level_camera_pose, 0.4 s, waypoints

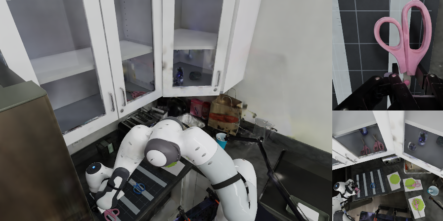R -339 1029 592, -2 100 1, -66 0 -75, 31. Camera 1067, 0 54 84, 100 0 0
R415757398498600501434500425031

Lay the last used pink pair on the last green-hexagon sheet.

R418743397500600500434500425000
